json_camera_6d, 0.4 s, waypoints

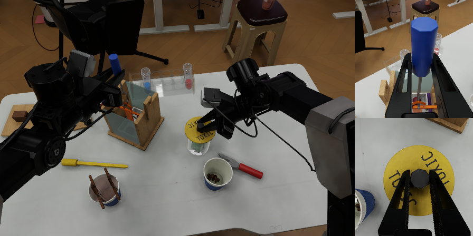R 67 22 658, -71 37 60, 3 -84 55, 21. L -143 -109 564, 43 -66 62, 90 35 -25, 20. Camera 688, 0 -55 -84
{"right": {"position": [0.067, 0.022, 0.658], "rotation": [-0.699, -0.407, -0.588, 0.027, -0.836, 0.547], "gripper": 0.021}, "left": {"position": [-0.143, -0.109, 0.564], "rotation": [0.056, -0.662, -0.748, 0.902, 0.355, -0.247], "gripper": 0.020}}

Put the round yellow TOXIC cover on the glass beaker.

{"right": {"position": [0.067, 0.022, 0.658], "rotation": [-0.699, -0.407, -0.588, 0.027, -0.837, 0.546], "gripper": 0.042}, "left": {"position": [-0.144, -0.107, 0.568], "rotation": [0.057, -0.656, -0.753, 0.902, 0.358, -0.243], "gripper": 0.000}}
